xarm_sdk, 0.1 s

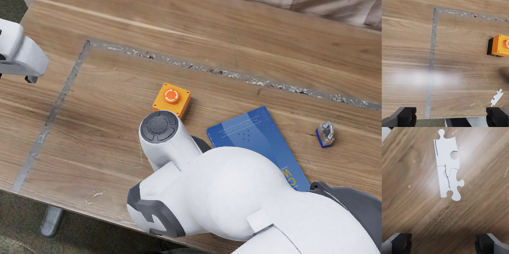R 413 119 48, 5 -9 -99, 76 65 -2, 61. L 459 463 279, 6 -18 -98, 2 -98 18, 68. Camera 71 8 1038, 43 11 -90, 24 -97 0
right.set_servo_cartesian([413.2, 118.9, 48.0, -179.0, 6.0, 130.5])
right.set_gripper_position(670)
left.set_servo_cartesian([459.0, 462.8, 279.3, 169.4, -3.3, 1.8])
left.set_gripper_position(744)

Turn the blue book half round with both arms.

right.set_servo_cartesian([420.7, 35.4, 76.9, -180.2, 2.7, 117.5])
right.set_gripper_position(683)
left.set_servo_cartesian([469.0, 425.7, 265.7, 171.4, -2.1, 9.5])
left.set_gripper_position(682)
